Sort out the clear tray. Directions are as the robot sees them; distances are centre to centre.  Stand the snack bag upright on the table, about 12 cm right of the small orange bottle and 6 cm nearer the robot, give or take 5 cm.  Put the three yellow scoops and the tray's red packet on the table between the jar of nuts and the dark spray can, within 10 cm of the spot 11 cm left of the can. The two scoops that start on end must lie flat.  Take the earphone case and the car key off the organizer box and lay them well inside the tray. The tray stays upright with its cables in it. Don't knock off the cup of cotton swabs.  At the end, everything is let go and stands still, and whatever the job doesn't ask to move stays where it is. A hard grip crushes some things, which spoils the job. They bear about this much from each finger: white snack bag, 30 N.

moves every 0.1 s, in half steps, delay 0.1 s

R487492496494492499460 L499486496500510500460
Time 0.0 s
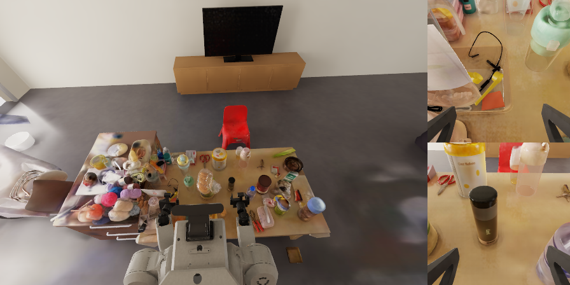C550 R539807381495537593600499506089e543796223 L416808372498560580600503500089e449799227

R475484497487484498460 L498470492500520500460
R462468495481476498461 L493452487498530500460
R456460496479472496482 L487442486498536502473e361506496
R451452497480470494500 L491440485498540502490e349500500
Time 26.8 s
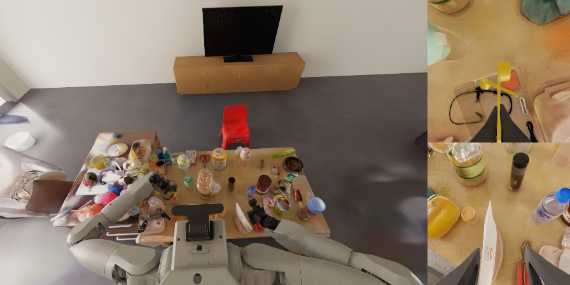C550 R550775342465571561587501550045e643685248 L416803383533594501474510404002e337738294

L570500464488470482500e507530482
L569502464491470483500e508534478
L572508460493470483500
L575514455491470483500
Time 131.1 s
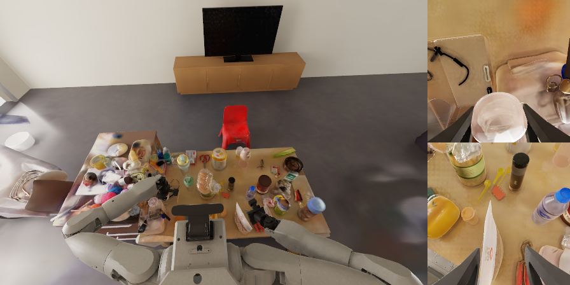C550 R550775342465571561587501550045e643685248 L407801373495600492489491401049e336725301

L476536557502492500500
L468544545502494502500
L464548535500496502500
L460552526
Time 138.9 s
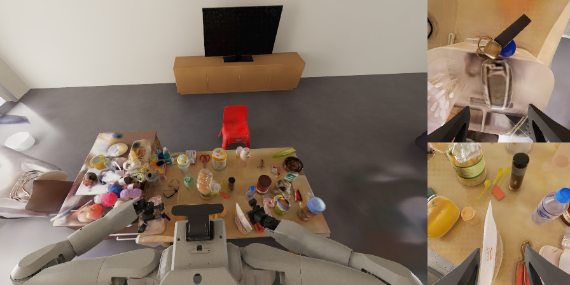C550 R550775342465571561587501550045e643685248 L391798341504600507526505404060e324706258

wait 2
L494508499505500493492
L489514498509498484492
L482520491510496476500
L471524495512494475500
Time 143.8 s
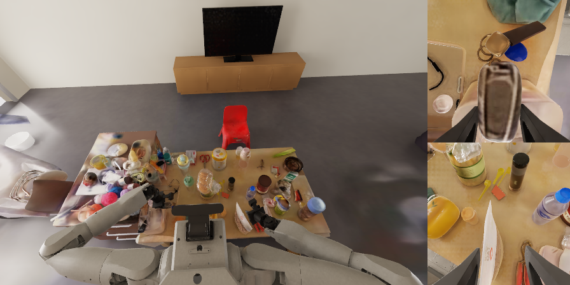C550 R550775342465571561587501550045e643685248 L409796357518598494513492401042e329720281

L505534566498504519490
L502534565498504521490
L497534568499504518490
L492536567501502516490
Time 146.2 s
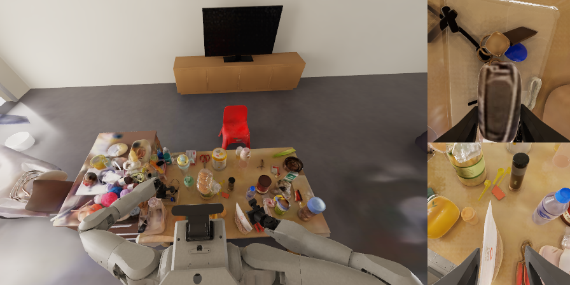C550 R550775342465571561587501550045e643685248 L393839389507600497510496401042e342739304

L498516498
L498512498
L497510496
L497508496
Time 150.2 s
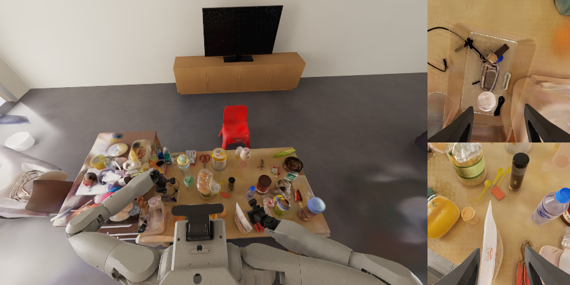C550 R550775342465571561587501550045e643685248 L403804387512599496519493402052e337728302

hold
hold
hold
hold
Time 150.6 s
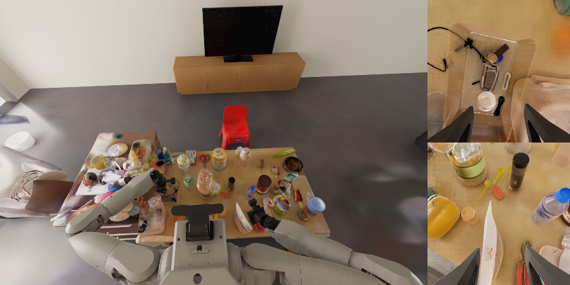C550 R550775342465571561587501550045e643685248 L403804387512599496519493402052e337728302

done
